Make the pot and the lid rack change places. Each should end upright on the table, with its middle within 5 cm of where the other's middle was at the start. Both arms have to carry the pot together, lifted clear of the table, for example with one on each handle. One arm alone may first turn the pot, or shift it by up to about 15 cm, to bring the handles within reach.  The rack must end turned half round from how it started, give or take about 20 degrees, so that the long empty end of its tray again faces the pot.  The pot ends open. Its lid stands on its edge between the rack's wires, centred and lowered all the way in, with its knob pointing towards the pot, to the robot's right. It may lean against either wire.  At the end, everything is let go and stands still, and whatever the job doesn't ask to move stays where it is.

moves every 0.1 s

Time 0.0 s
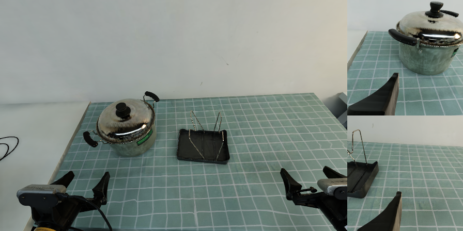C548 R583610293503535594600493500101 L435607292507532594600497494101

R497496501497499502488 L499497501497498497490
R494491502494498505488 L498494501494496494490
R486480507488496509483 L495487505486491487485
R479472512483494513488 L493480509481486481489
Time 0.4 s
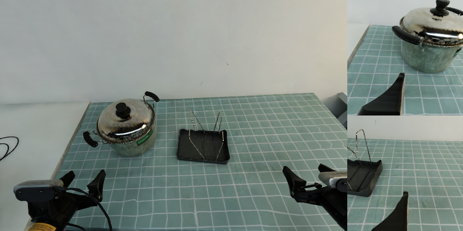C548 R580606294498544590600498503082 L434605293504541591600491500084

R472470522479495513483 L491478516477481477484
R467471529477496513488 L490479521476477476489
R460478537477499510483 L489484528476473476485
R457483541478502505488 L488488532477470478489
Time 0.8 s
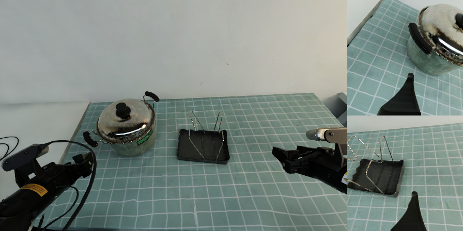C548 R568597303485564575599514508060 L431598300496564577590469530063

R451493544481504501484 L485493535479469483490
R445499545482504499489 L485496536481469486494
R440508540485504498490 L488501530485475489500
R439513535488504497495 L490502523489480493500
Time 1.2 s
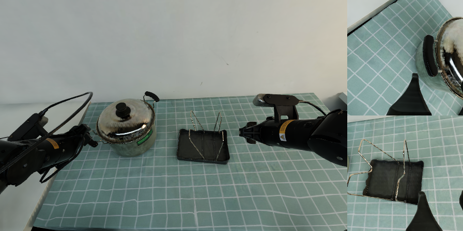C548 R548598318487579560599515501044 L427596311486579559570465563056

R452515524492504496500 L494503512494489497500
R465511517496504497500 L496502505497494499500
R483506509498503497500 L498500502
R494502504 L499500502
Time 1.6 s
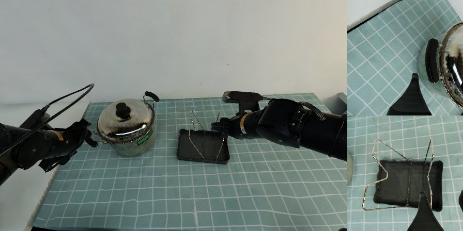C548 R537602323491583555599513497043 L426597313484582555565466569056

L499500502
hold
R501499502
R501499502
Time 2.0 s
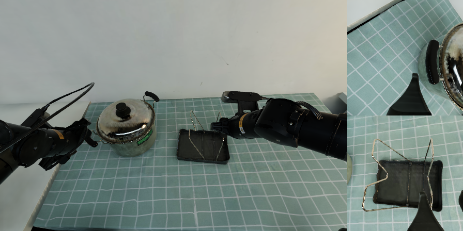C548 R537602323492583555599512497043 L425597313483582555564467569056

hold
hold
hold
hold
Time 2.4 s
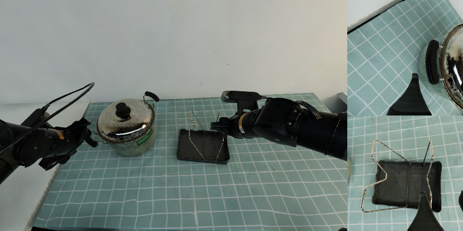C548 R537602324492583555599511497043 L425597313483582554564467569056

R498509505498499500500 L498509508500501500500
R497518510496499500500 L495518515500502500500
R495529518493499501500 L493526522500503500493
R493536523491499502500 L492533525500503499493
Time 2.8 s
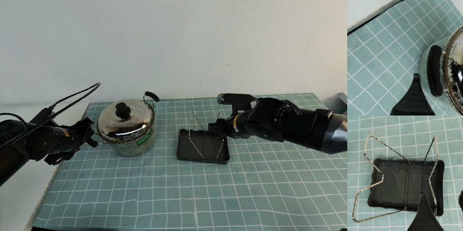C548 R537607326494585552600509497043 L424601317483582554566468569052

R493534522493499502489 L494526519501502499495
R493529519495499503489 L497518512
R495519514498500503492 L498509505
R497511510 L499505501
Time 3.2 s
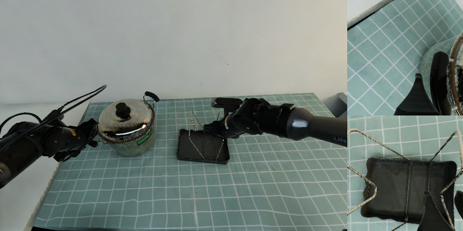C548 R535619332493589544600509497032 L423608322485582555567468567048

R498504506500500502486 L498503500500500499490
R498501504500500502487 L499503499500500499490
R499499503500500502493 L499503499500500499495
R499499502 L500502499
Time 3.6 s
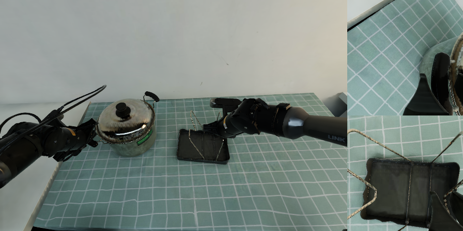C548 R535620333493589544600509497019 L423608322485582555567468567038

R500499502 L500502499
R500499502
R500499502501501502482 L500500500500500500462
R499499501501500501482 L500500500500500500462
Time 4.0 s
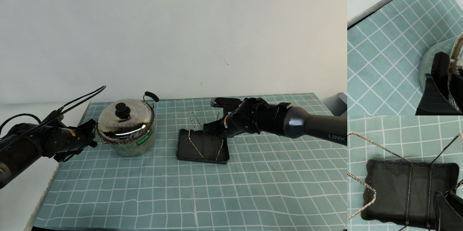C548 R535620333492589544599510497005 L423609323486582555567467567025

R499500501501500501494 L499500499500500500476
L499500499500500500475
L499500499500500500475
hold
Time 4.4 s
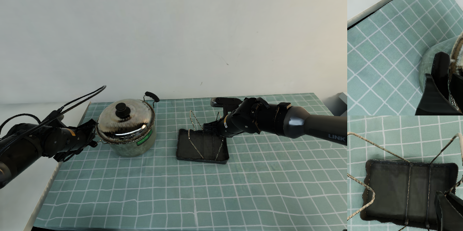C548 R535620333492589544599510497003 L423609323486582555567467567026

R499494500
R499489500
R500483500
R500476500
R500478501
